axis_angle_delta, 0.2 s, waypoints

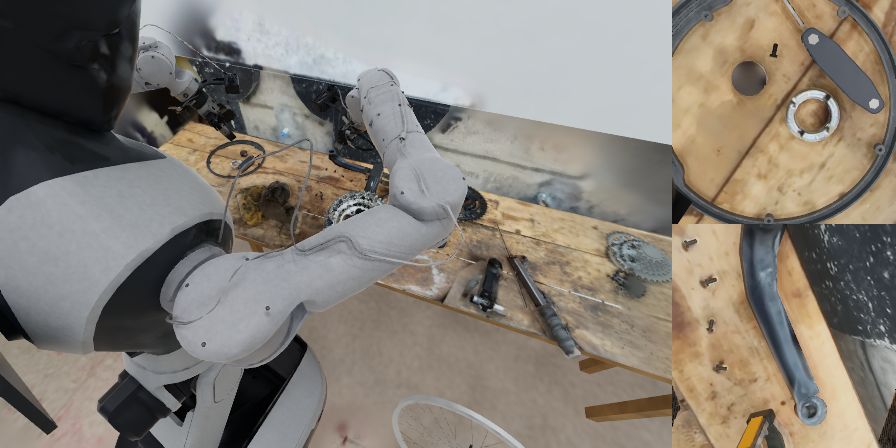R 582 -39 146, 37 48 -80, 93 -21 30, 90. L 437 307 130, 38 -32 -87, -64 -77 0, 89. Camera -41 -411 658, 51 34 -79, 55 -83 -1

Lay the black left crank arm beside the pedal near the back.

right position: -0.2 0.1 -0.3; rotation: 0.74 0.66 -0.13 0.7; gripper: 9.0
left position: 0.0 0.0 0.0; gripper: 9.0
